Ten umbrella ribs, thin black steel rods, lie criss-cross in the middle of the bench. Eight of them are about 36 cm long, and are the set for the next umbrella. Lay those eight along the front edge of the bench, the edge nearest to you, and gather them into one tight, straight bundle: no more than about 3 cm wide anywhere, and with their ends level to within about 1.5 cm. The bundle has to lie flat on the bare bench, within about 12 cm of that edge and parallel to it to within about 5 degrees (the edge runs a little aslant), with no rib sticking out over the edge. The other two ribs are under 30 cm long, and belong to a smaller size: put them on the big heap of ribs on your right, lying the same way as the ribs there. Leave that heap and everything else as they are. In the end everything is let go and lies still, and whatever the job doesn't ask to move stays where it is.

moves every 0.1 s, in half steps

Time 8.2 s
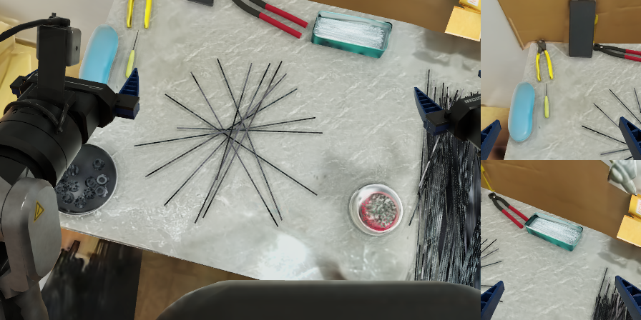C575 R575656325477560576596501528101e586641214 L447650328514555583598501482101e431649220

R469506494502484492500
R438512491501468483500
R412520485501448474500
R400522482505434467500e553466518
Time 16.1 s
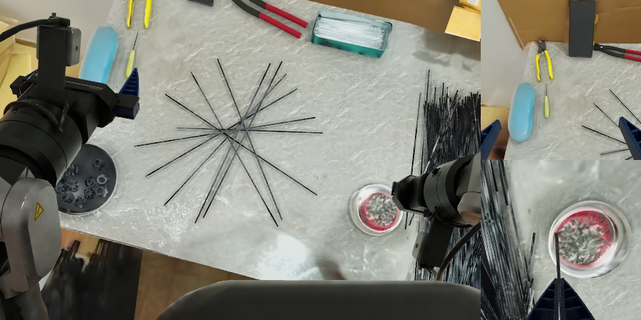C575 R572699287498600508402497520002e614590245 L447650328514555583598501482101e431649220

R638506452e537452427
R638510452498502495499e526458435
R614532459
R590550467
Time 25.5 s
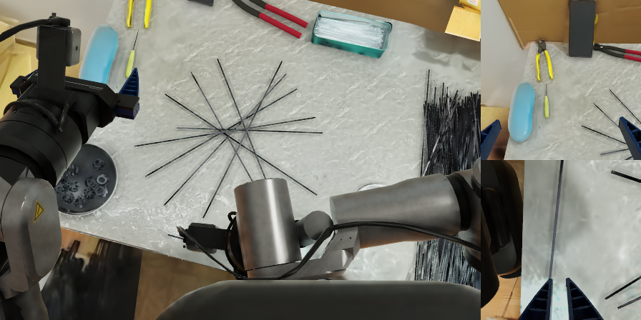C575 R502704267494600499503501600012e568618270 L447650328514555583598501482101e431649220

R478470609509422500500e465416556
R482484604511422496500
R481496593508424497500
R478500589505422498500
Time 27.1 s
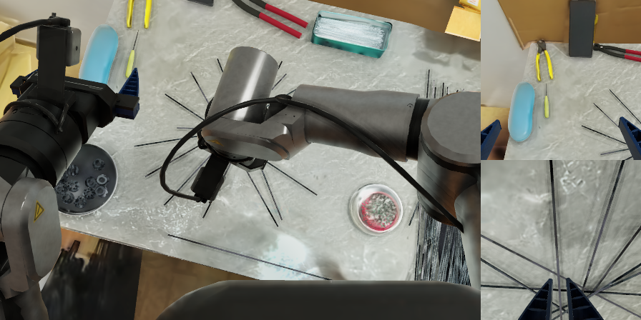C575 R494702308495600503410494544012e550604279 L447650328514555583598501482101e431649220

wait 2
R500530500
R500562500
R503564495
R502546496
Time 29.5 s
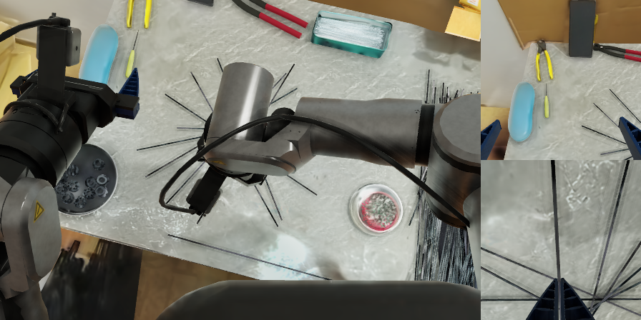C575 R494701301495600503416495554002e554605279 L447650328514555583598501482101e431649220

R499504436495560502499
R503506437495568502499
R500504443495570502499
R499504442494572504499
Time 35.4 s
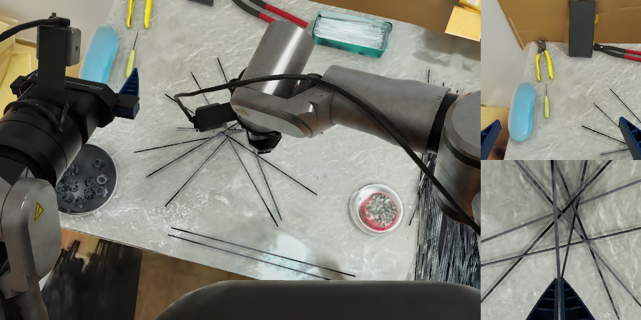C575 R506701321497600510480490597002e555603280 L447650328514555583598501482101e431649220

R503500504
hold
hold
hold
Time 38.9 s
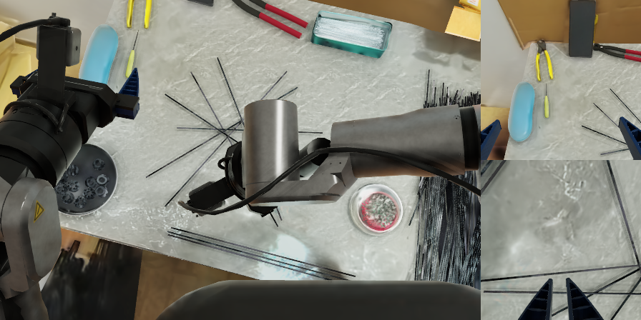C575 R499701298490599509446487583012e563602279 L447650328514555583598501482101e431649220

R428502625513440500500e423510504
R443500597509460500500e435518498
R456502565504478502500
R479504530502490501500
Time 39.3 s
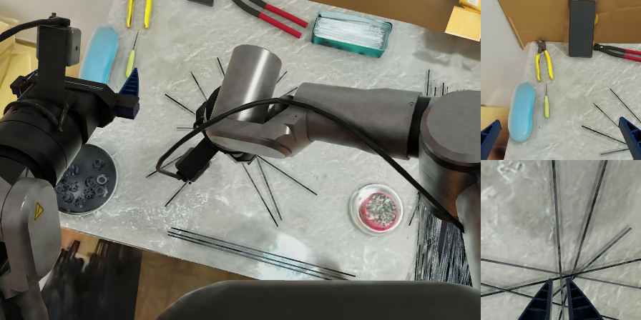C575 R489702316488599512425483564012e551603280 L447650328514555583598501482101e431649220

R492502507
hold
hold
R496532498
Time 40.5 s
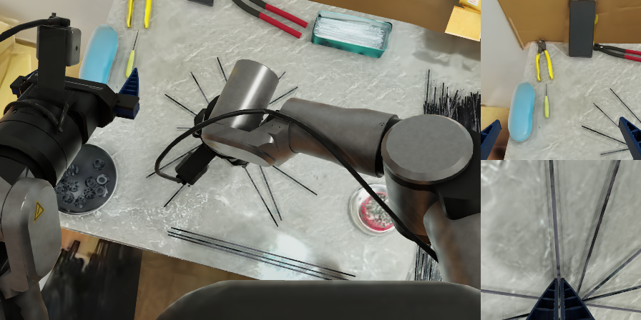C575 R488713317487598512425482564002e544610276 L447650328514555583598501482101e431649220

R504454497
R504438486
R508436473
R506462478
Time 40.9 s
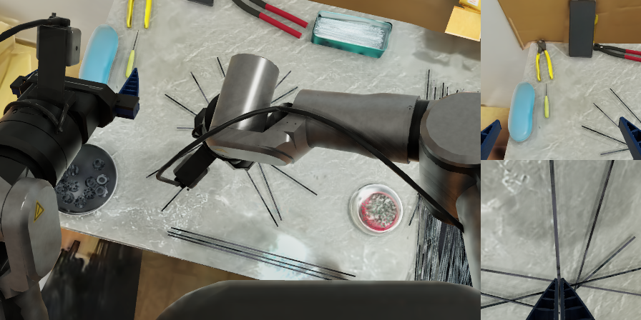C575 R489702312487598511426483564002e551604279 L447650328514555583598501482101e431649220

R502486496e511500501
Re502510496
hold
hold
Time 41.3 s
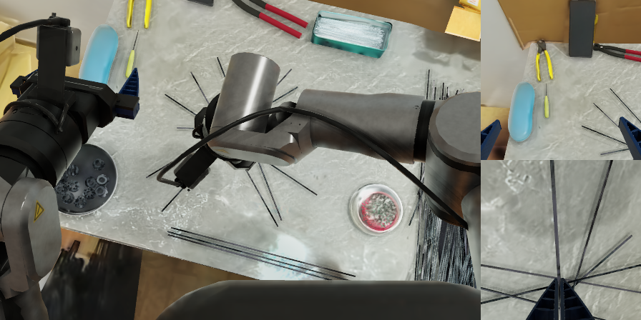C575 R489701312487598512425482564002e553604279 L447650328514555583598501482101e431649220

hold
hold
R509502467496516500499
R516502437494534499499
R525504408489554499499
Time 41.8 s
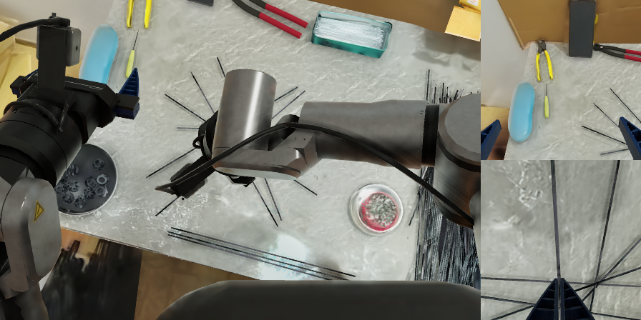C575 R491701304489599511439485578002e556605279 L447650328514555583598501482101e431649220

R530504395487570499499
R530506393485574499499
R526504397485574499499e529538481
R528508394485576499499
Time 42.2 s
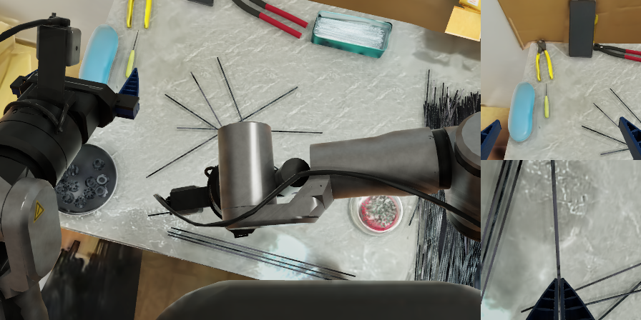C575 R497702283495600506491494599002e561610276 L447650328514555583598501482101e431649220

R526514384486576502499
R527534396488550501499
R525552410493526501499e513534477
R517550446496512498499e501516489
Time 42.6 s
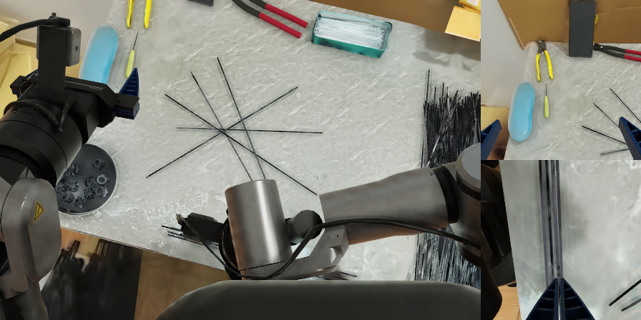C575 R502709265495600501524500597002e565618271 L447650328514555583598501482101e431649220

R508538479
R498518499500500500514
R501508498500500500511
R500502500500500500507
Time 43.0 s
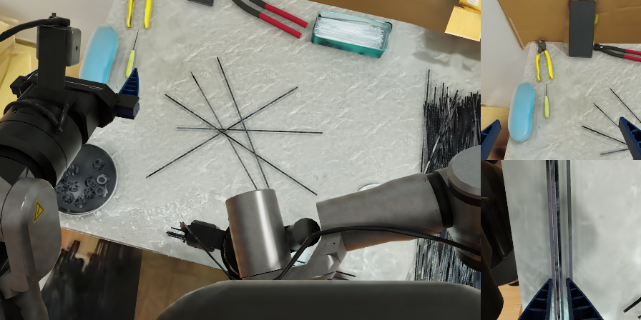C575 R503713263496600501524500597012e565619270 L447650328514555583598501482101e431649220

Re497490507
Re497490507
hold
hold
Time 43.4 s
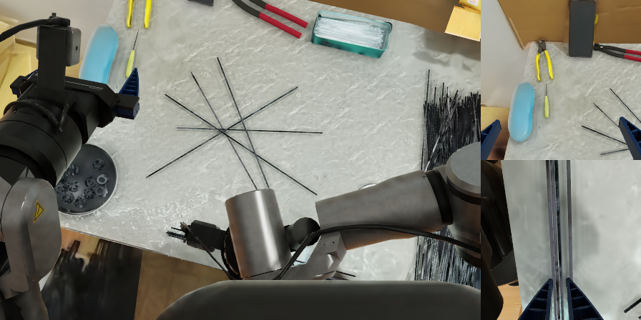C575 R503713263496600501524500597012e564618271 L447650328514555583598501482101e431649220

hold
R499472502
R499446502
R498438552503522504500
R499446597503542504500
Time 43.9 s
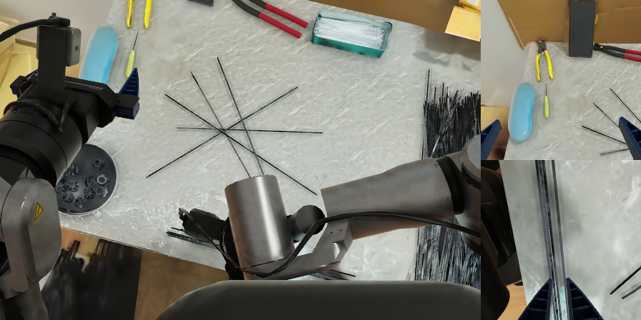C575 R502704268495600501533501594012e565614274 L447650328514555583598501482101e431649220

R501468631505560503500e504460520
R499486634505568503500e491472515
R502496638505570503500
R497500633505572504500
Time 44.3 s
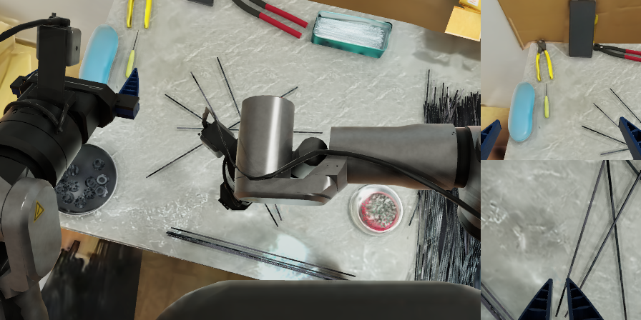C575 R503701295495600506574499568012e564609276 L447650328514555583598501482101e431649220

R497502629503566504500
R496500626503558504500
R496498598504540502500
R495498568502524501500
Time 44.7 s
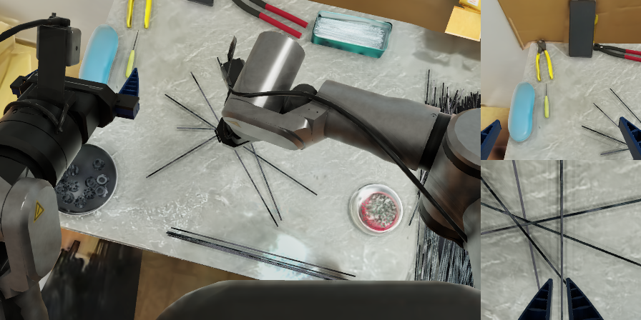C575 R503702316497600509592500540012e556610277 L447650328514555583598501482101e431649220

R494498532501510503500
R496496514
R498498504
hold
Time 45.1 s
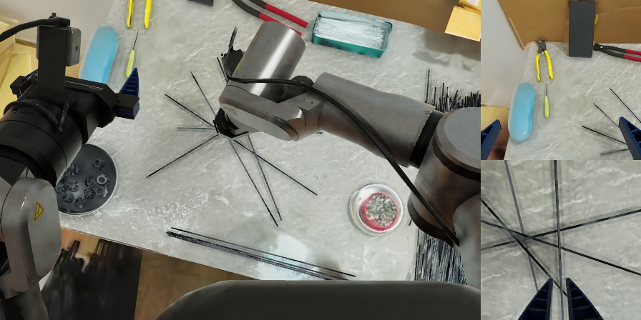C575 R502702320496599510593500536012e552610277 L447650328514555583598501482101e431649220

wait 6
R499530502
R501562503
R502564496
R501550494
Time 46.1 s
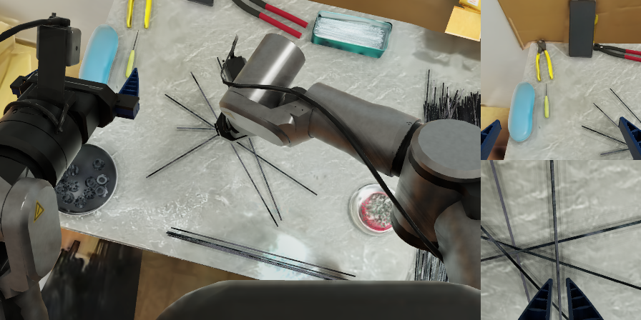C575 R502710321496599510593501535012e549613275 L447650328514555583598501482101e431649220

R499526497499500497488
R501512494499500497488
R499502497
hold
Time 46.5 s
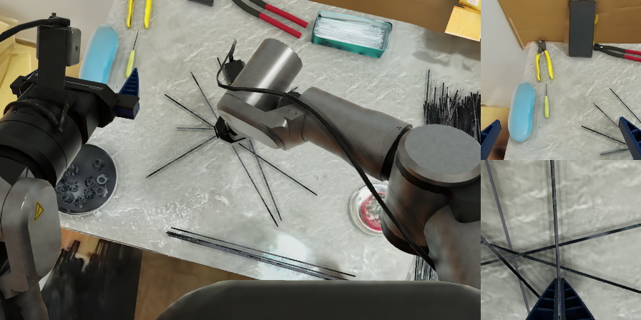C575 R502713321496599510594500535002e547614274 L447650328514555583598501482101e431649220

R502478496
R500452496
R502438486
R503438470
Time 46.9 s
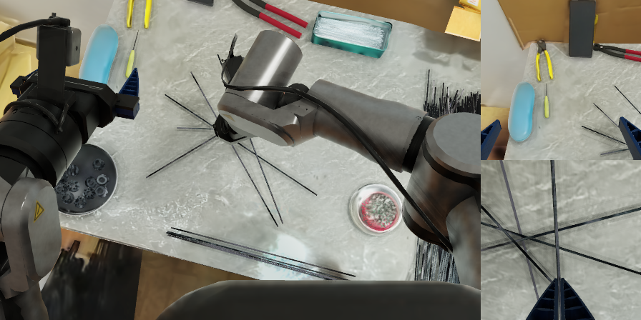C575 R502704317497600509594500535002e552611276 L447650328514555583598501482101e431649220

R503464479
R500486496
hold
hold
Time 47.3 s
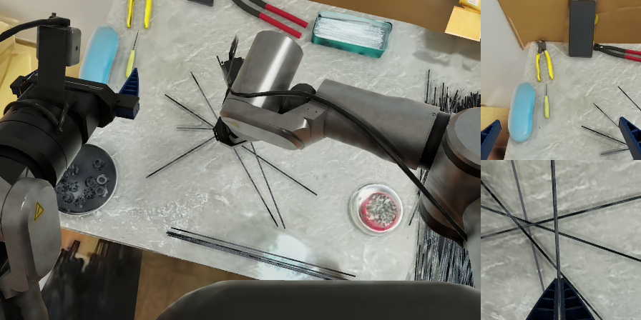C575 R502701316496599509594500535002e556609277 L447650328514555583598501482101e431649220

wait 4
R505502471500488500499
R508502442500476500499
R514508400496452498499
R517508380496432498499
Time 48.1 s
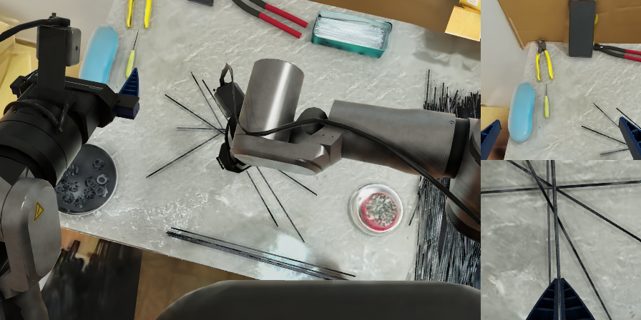C575 R503701303494599509581499558002e563609276 L447650328514555583598501482101e431649220

R517510373496424498499
R516510377498424499499
R516514373497426501499
R517518364496428500499
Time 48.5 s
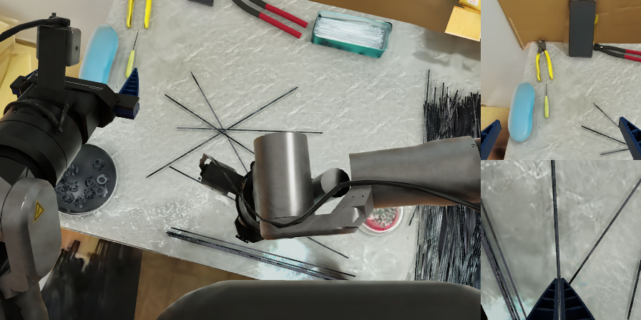C575 R506702278491600505539499592002e572609274 L447650328514555583598501482101e431649220

R516536386496454498499
R510552412498478499499
R505548447498492499499
R500538471
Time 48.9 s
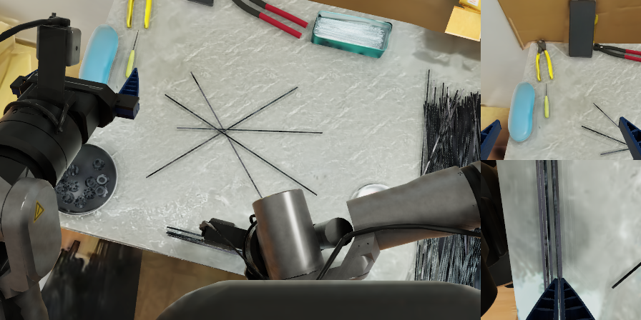C575 R508711264492600503524499597002e572614272 L447650328514555583598501482101e431649220

R498520495497500501514
R501508494497500501511
R501502494498500499507
R500502496
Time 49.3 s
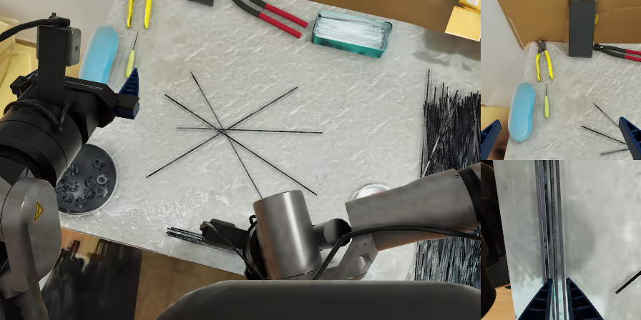C575 R508712264491600502524500597013e572615271 L447650328514555583598501482101e431649220

R500502496
R500502496
R500502496
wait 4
R498470504
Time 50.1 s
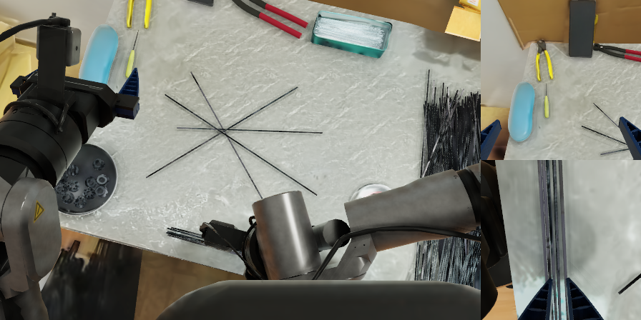C575 R508712263492600501524501597013e572615271 L447650328514555583598501482101e431649220

R498440510
R491438571503512499500
R490452621502522496500
R486474652501530494500
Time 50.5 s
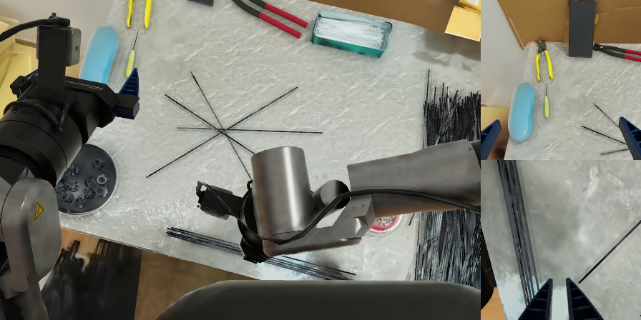C575 R507703273494600500531502595013e571609275 L447650328514555583598501482101e431649220

R484490652501532494500
R482498646501532494500
R483498644499530493500
R487498613500522496500
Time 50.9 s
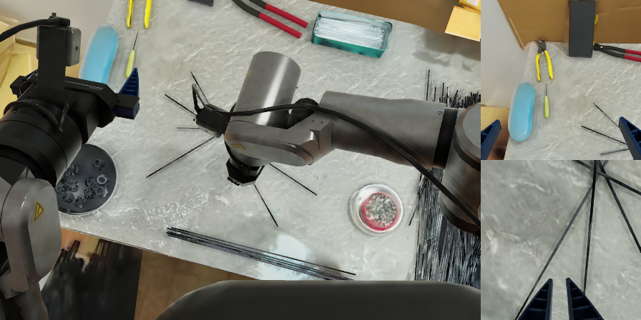C575 R504702305499600499552501586013e558607278 L447650328514555583598501482101e431649220

R490496582502514496500
R495498539501506498500
R495496515
R498496504
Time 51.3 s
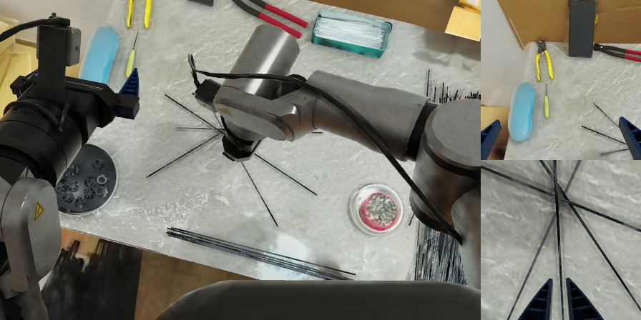C575 R504702312500600500556500583013e551607278 L447650328514555583598501482101e431649220

R499496502
R499496502
R499496502
R501498503
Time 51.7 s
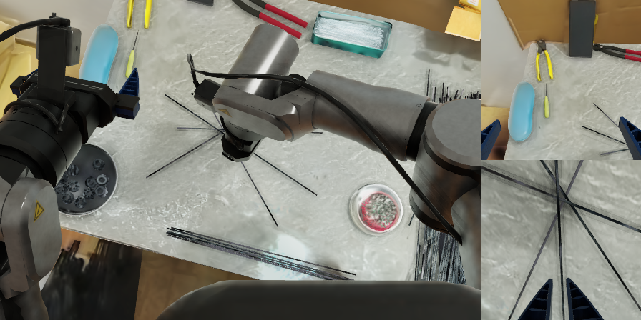C575 R503702312500600500555500583013e551606278 L447650328514555583598501482101e431649220

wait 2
R501530503
R501562503
R501566494
R502552492
